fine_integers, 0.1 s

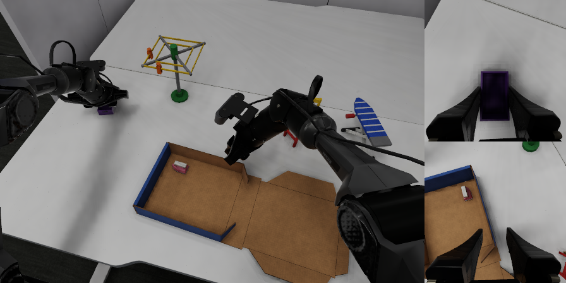R 423 -8 101, 15 44 -89, 93 -36 -3, 40. L 540 413 18, 44 16 -88, 33 -94 0, 43. Camera 5 -61 689, 57 15 -81, 25 -97 0
42255,-788,10139,-23156,-15702,-5464,3982,54012,41322,1840,-29273,-5031,-7314,4267

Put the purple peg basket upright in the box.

43867,-4408,10811,-24056,-14687,-5899,4402,53157,41066,4186,-29276,-5031,-7301,3138
